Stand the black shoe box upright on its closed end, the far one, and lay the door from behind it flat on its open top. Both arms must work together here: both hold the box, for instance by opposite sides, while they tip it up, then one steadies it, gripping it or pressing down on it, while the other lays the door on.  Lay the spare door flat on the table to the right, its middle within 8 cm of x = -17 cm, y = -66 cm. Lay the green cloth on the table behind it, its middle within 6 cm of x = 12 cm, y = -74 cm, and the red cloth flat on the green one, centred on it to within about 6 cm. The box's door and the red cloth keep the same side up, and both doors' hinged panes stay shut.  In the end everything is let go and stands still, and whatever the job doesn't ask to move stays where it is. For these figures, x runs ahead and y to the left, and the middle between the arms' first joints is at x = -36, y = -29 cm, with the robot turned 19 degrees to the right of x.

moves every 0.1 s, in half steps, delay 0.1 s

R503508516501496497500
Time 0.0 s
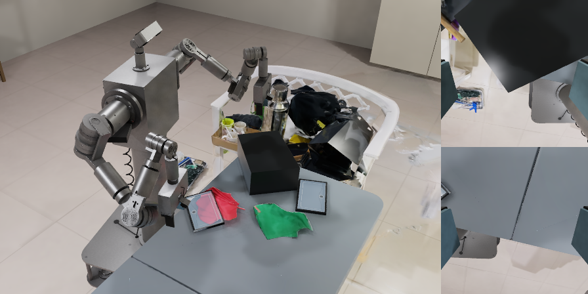C534 R463780549500600502471502404082e434756524 L550776731504600499466501406082e528753764

R509514531502492493500
R520528557502484487500e499512509
R530540578502478482500e500520519
R537546587502474482494
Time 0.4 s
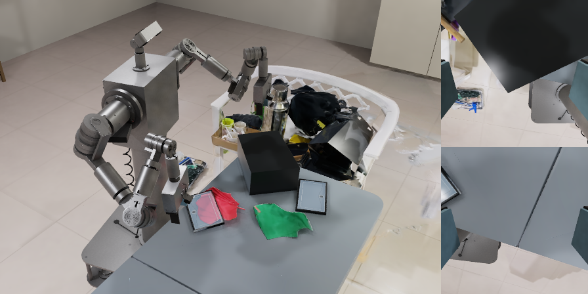C534 R468785560508600503482505402082e434760528 L550776731504600499466501406082e528753764

R549550595502472482494
R548552600501472480494
R543554602503472480500
R531556606504472482495e494552560
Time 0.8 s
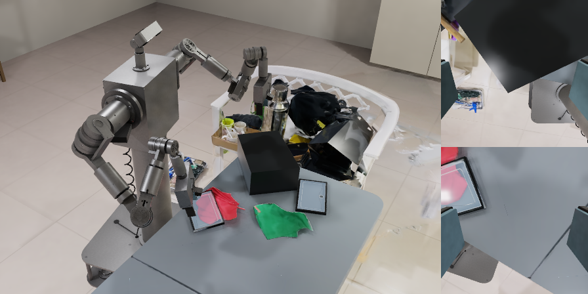C534 R479796583523597509505508400074e436768538 L550776731504600499466501406082e528753764

R525556606502474482500e488552562
R515554607502472482495
R508552601501472480500
R503548599504474482500
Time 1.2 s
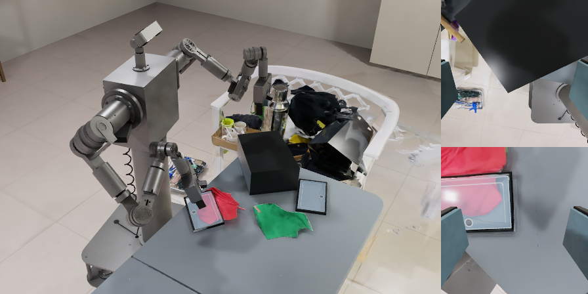C534 R483808606535592517528507404068e433778549 L550776731504600499466501406082e528753764

R500546596502472482500
R504544590502474482494e470534540
R509542584502476482494e472532540
R509536573501480485500
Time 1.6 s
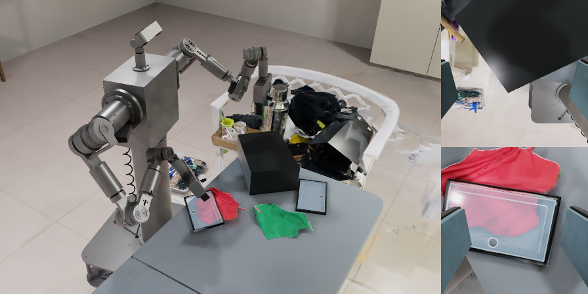C534 R484817628544585528548503412063e428784557 L550776731504600499466501406082e528753764

R513532559500482489500
R512524540501488491500
R509516524500494494500
R503508509
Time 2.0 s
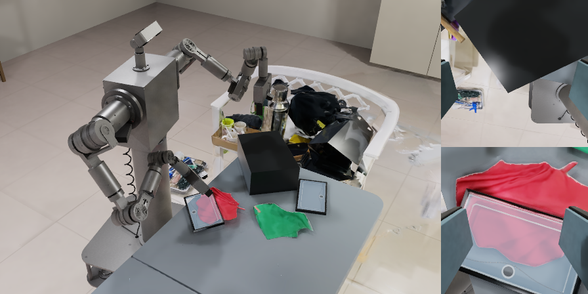C534 R486822638547582533557500418063e427786561 L550776731504600499466501406082e528753764

hold
R503500497
R503500497
R503500497
hold
R502520495500500500490
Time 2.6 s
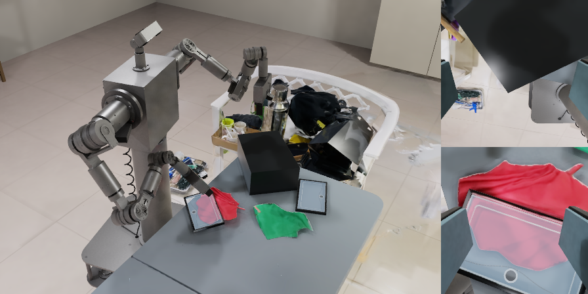C534 R487823638547582533557500418060e425786560 L550776731504600499466501406082e528753764

R501540491500500500490
R498566488501500502483
R497586486501500502485
R497576486498502501489
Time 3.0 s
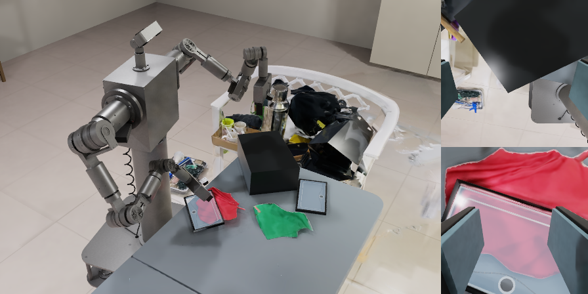C534 R487837636547582534557501418040e421788559 L550776731504600499466501406082e528753764

R497558491498502501493
R498540494
R499528498
R493516486
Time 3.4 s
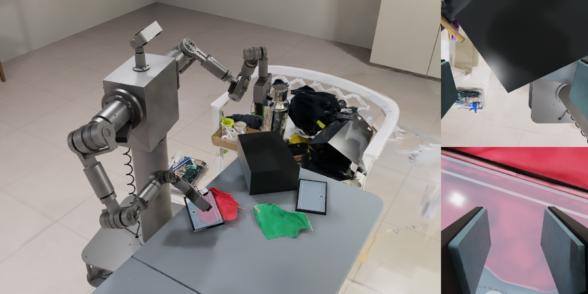C534 R487844636548581533557500418036e417789557 L550776731504600499466501406082e528753764

R485508471
R483508457
R481510452
R480510443
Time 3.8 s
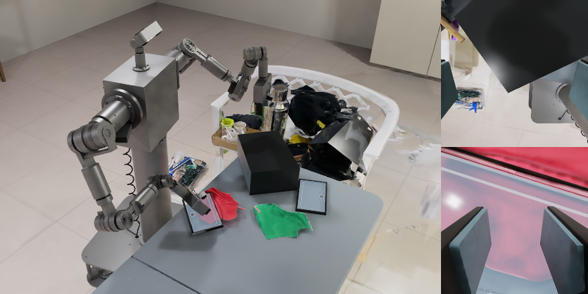C534 R485844629549580534558500418035e412788551 L550776731504600499466501406082e528753764

R478510440
R479510429
R482502426
R483502421
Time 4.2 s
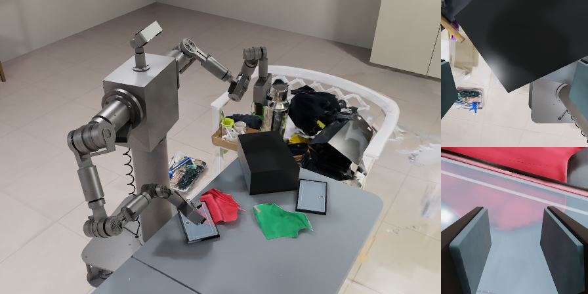C534 R480846614548581534557500418035e405785541 L550776731504600499466501406082e528753764

R483504421
R483504421
R484504421
R482504419e477452442
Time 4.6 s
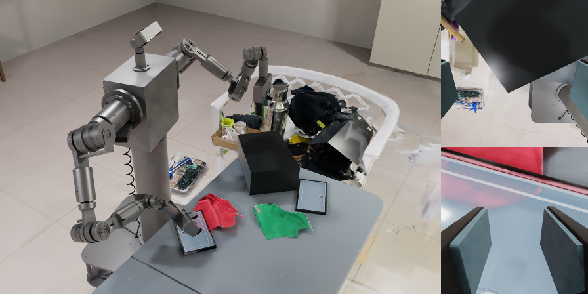C534 R477846599548581534557501418035e398778529 L550776731504600499466501406082e528753764

R482502419e480448443
R485504423
R485504429
R487504445
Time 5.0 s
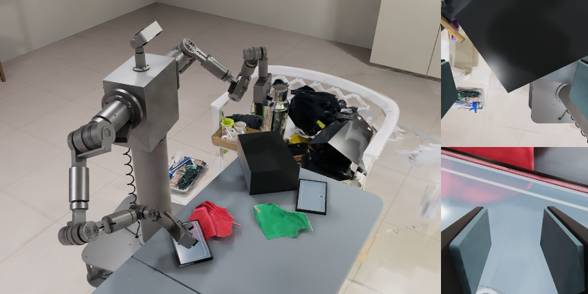C534 R473846583548581534557501418035e394769519 L550776731504600499466501406082e528753764

R493502462
R495502480e504482486
R497502492e508490493
R499502496
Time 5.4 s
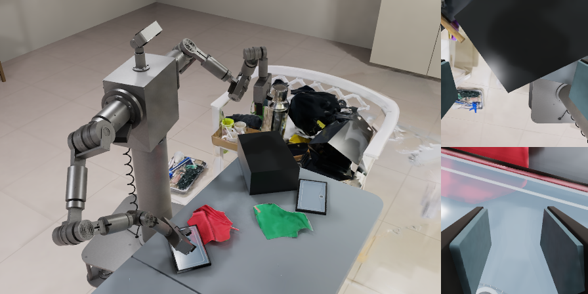C534 R472846579548581533557500418035e392765516 L550776731504600499466501406082e528753764

hold
hold
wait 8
R499484498
R499466498
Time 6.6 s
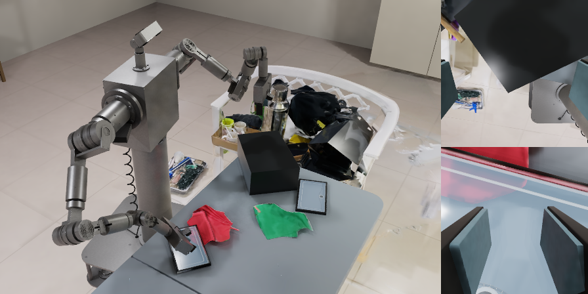C534 R471846578547582533556500417035e393764515 L550776731504600499466501406082e528753764

R522448509499502498500
R543436521501504497500
R574456541504508494508
R596480555504512492508
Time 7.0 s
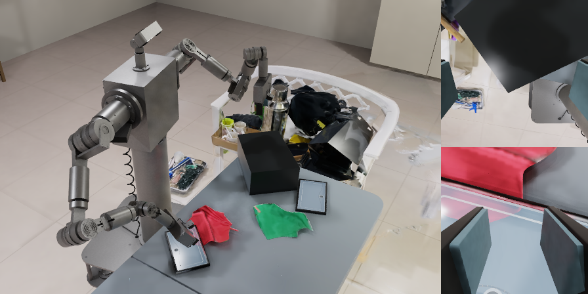C534 R480836582549581532553501415040e400764517 L550776731504600499466501406082e528753764

R601486562504510492508
R603486563504510492505
R602486561504512492507
R601484562504512492506
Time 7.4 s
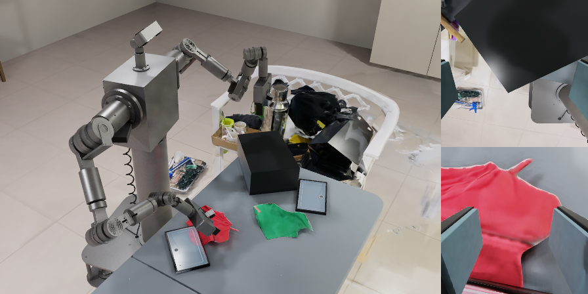C534 R502834595556578528545500411051e417772529 L550776731504600499466501406082e528753764

R601486562504510492508
R601486562504510492506
R601486562504512492507
R601484564504512492506
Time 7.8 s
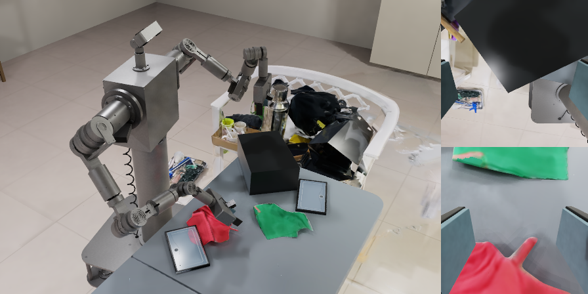C534 R524832607563574524537499407063e433774545 L550776731504600499466501406082e528753764

R596486561504510492507
R593486558504510492506
R576488547502508495505
R563488541503506497500
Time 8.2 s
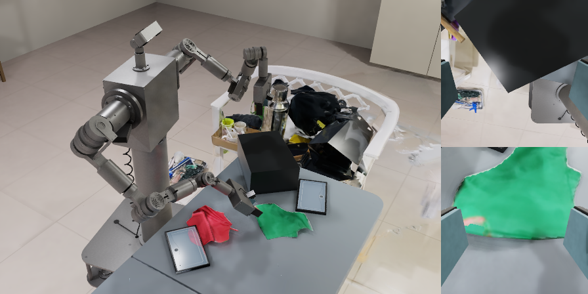C534 R544829619569570521529499404072e445772562 L550776731504600499466501406082e528753764

R544492529503506497500
R528494520
R514498510
R504498501
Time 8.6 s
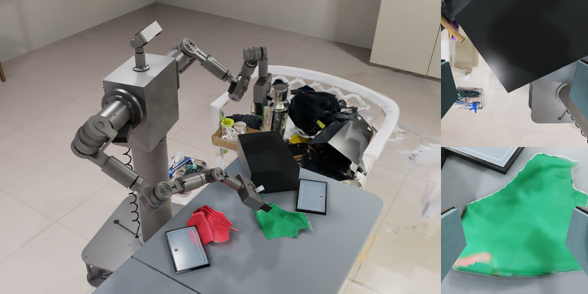C534 R551828623570569519526500404073e450770570 L550776731504600499466501406082e528753764

hold
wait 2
R502518499
R502536499
R502558499500502500500
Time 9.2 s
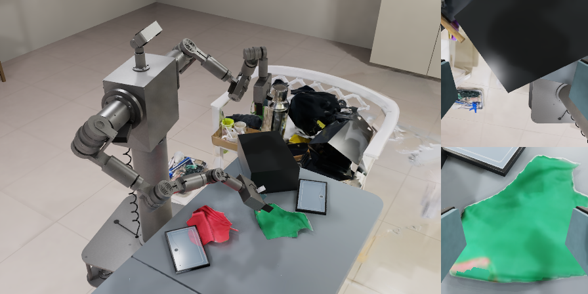C534 R552833622570568519526500404073e449771574 L550776731504600499466501406082e528753764

R504576499
R500566500
R498550501
R499536503
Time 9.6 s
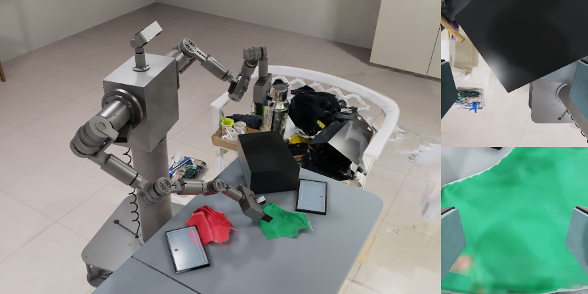C534 R553845622571568519526500403073e448773581 L550776731504600499466501406082e528753764

R499526503
R498514501
R498504501
R496502478500504500500
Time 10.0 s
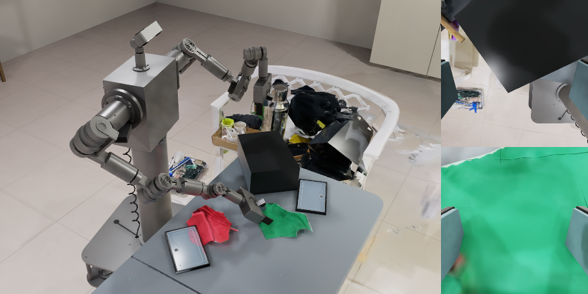C534 R553847624571568520527500404073e447773584 L550776731504600499466501406082e528753764

R493502458500508500500
R488502430500512500500e492508429
R485502410500512500500e487508416
R480504401498512501500
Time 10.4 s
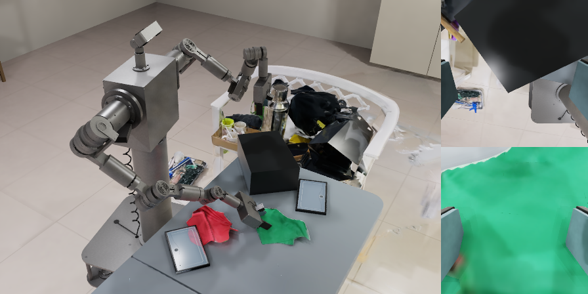C534 R551847610572567515520500402073e444775573 L550776731504600499466501406082e528753764

R473502406498514501500
R466502410500514500500
R462502412500514500500
R457502415500512500500
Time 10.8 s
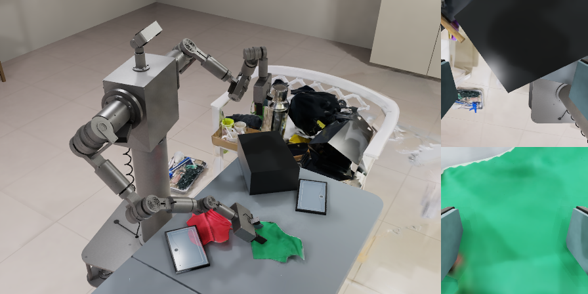C534 R544847590573568506509499400073e436778558 L550776731504600499466501406082e528753764

R453502417500512500500
R451504418500514500500
R450502418500514500500
R452502424501512502500
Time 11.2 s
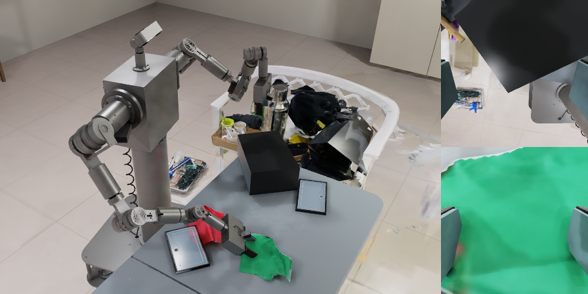C534 R533848573574568499499499400073e426780546 L550776731504600499466501406082e528753764

R455502429501510502500
R467502448500508500500
R477502466500506500500
R488502485
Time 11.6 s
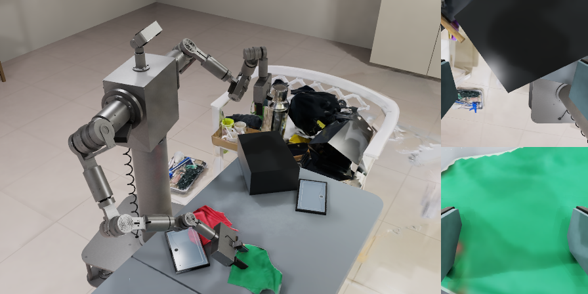C534 R526848561573568495493500400073e418781540 L550776731504600499466501406082e528753764

R497502497
hold
hold
R514500516
R530500532
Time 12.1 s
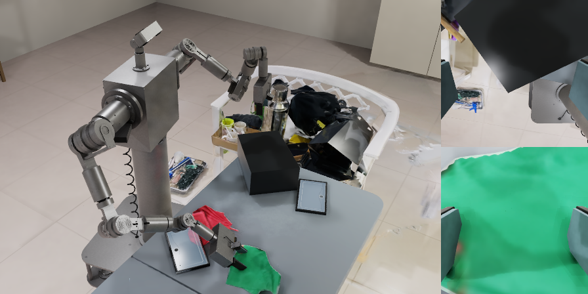C534 R527848561573568494492499400073e418781541 L550776731504600499466501406082e528753764

R532500537
R527500533
R515500518
R504500505
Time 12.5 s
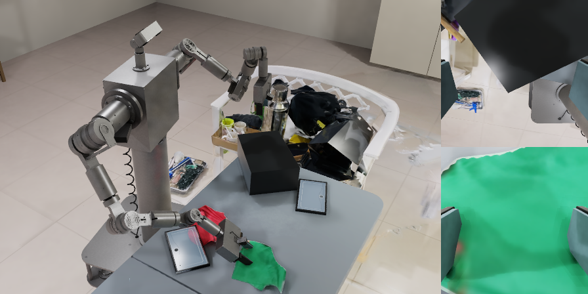C534 R532848568573568495493500400073e423781545 L550776731504600499466501406082e528753764

hold
hold
hold
R500480500 L505510507497506497500
R500462500 L509518514492510494500
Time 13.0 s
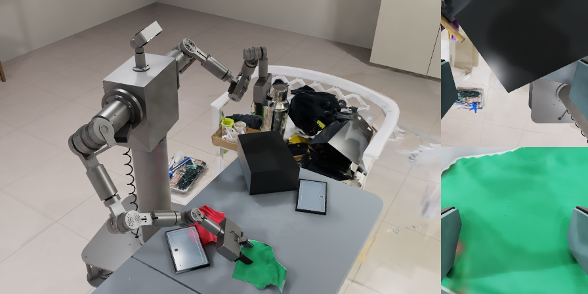C534 R532847568573568494492500400073e424780544 L550777731505600498463500407082e526754768

R500436500 L517534530485518488490e475516592
R500416500 L525546540479528482490e455526618
R468428518499496509493 L526554556479532482488
R432446537500490519493 L527558558476532481491
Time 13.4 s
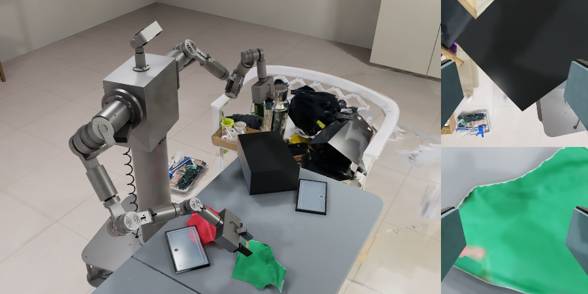C534 R529832569571571494493499400069e424777539 L556786738514597480444492418069e517760786

R416466549502486523487 L525560559476532481488
R408482552501486525489 L525560557476534481490
R419488546500490523488 L526560554474532482494
R434488536500492517491 L526560554474532482500
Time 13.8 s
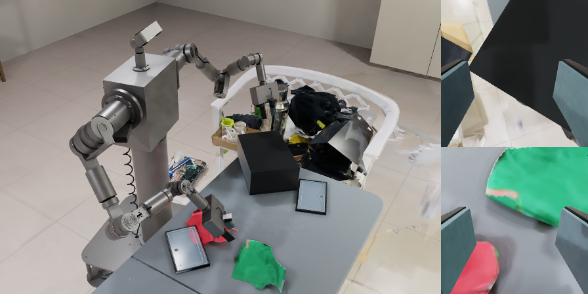C534 R509828580556583500502499400053e424773534 L563798749522587456422488439057e501768801

R454492527500492513493 L526562548474532482500
R471496519501494508495 L526564544474530480500
R486496509 L528564537474530480500
L528562530474528482500
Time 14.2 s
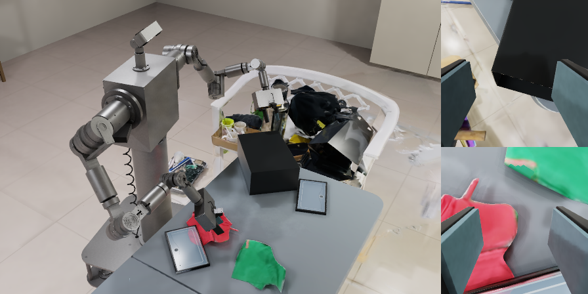C534 R502826584550586503506500400047e425773534 L569812759520573434407493463056e494770804

L526550518479522484500
L523542511485518486500
Re496508508 L517530507488512491500
Re494510508 L511516502494506494500
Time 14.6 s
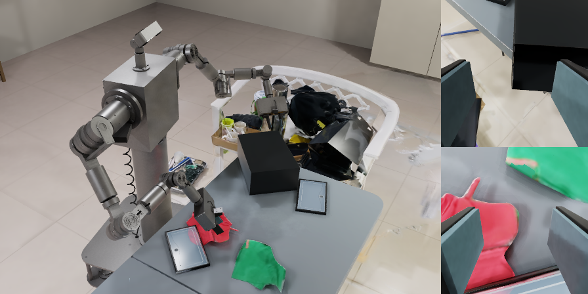C534 R502826584550587503506500400046e425773534 L574822762517562423403499477056e501768801

L506508500496504495500
hold
hold
hold
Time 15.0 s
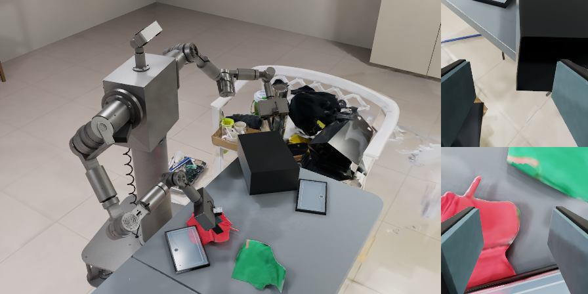C534 R502826584550587504507500400046e424774534 L574823762517560422402501479056e504766800

hold
hold
hold
R502520499 L500514487501500502490
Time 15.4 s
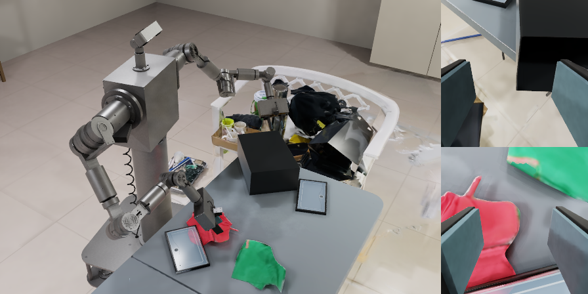C534 R502826584550587504507500400046e424774535 L574823762517560422402501479056e504766799

R504538499500498500500 L501526474501500502490
R503560497 L502538459500500500484
R505576496499496503500 L503546450500500500487
R501568497 L503538454498500501491
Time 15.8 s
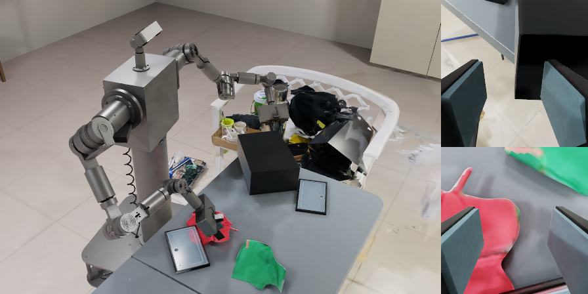C534 R503840584549587504509500400046e421777536 L575831753517560422402500479034e505769794

R501554497 L506528462498500501494
R498542501 L506522468500500500495
R498532501 L505518473
R500516500500500500460 L501510485500502500470
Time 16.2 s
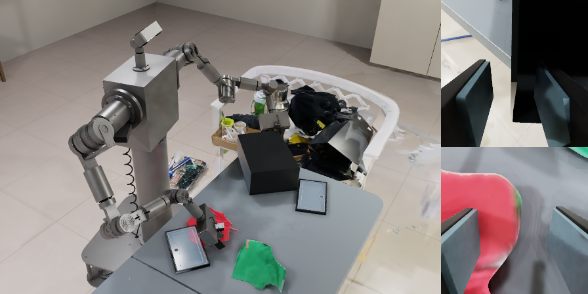C534 R503848583549587504509500400038e420778538 L576836747517560422402500479021e507770790

R498504501500500500460 L501502496500502500471
R500500500500500500470 L500500500500500500487
R500500500500500500489
R500500500500500500492
